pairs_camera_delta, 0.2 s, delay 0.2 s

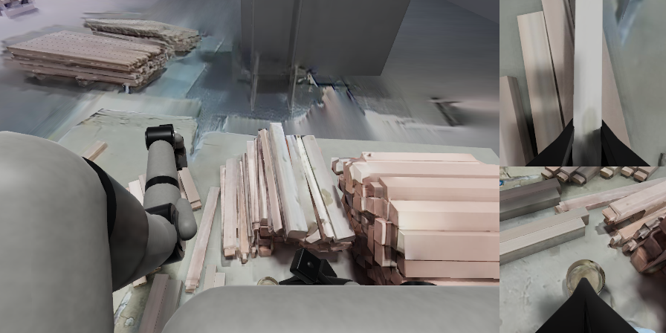R 72 245 508, -75 16 65, 41 -65 63, 0. L -252 -3 822, -12 24 96, 98 -13 15, 18. Base. Camera 681, 1 -70 -71

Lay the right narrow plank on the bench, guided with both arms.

R: position x=+0 y=+0 z=+0 rotation rx=+0.2 ry=+0.0 rz=-0.1 | L: position x=+11 y=+15 z=-42 rotation rx=+0.5 ry=+1.6 rz=+1.5 grip=-18 | base forward=+0 left=+0 turn_left=+0.0
